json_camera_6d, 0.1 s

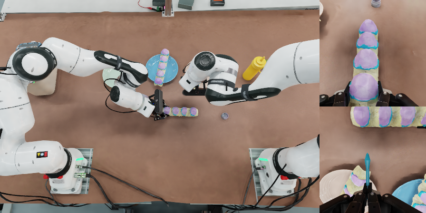R 169 -127 1006, 3 10 99, -100 0 4, 4. L 41 27 1073, 68 23 69, 1 94 -33, 46. Camera 1046, -2 -32 -95
{"right": {"position": [0.169, -0.127, 1.006], "rotation": [-0.004, 0.995, -0.095, -0.999, 0.000, 0.035], "gripper": 0.004}, "left": {"position": [0.041, 0.027, 1.073], "rotation": [0.729, -0.231, -0.645, 0.010, 0.945, -0.327], "gripper": 0.046}}

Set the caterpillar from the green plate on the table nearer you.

{"right": {"position": [0.166, -0.126, 1.008], "rotation": [-0.006, 0.995, -0.101, -1.000, -0.003, 0.031], "gripper": 0.000}, "left": {"position": [0.039, 0.026, 1.071], "rotation": [0.733, -0.221, -0.644, 0.006, 0.948, -0.319], "gripper": 0.046}}
